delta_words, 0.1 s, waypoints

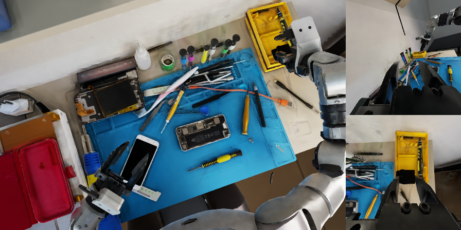R 260 789 283, -19 84 50, 95 2 32, 33. L -73 703 49, 60 -15 78, 77 35 -53, 41. Camera 867, 0 99 17, 100 0 0

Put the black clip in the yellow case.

R left 11 up 3 away 21 tipaway 1 cw 1 close 13 L right 0 tipaway 0 close 1
